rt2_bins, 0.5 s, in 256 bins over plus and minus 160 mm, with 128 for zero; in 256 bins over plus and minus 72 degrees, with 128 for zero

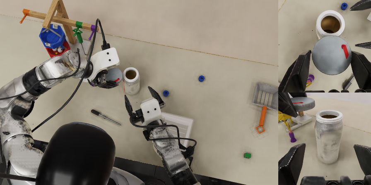R 303 -33 80, 78 60 -18, 61 -80 0, 69. L 324 44 123, 30 -50 -81, -87 -50 -1, 50. Camera -22 -115 992, 34 8 -94, 24 -97 0

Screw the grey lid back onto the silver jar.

0 154 147 120 128 128 128 36 128 128 128 128 128 129 230
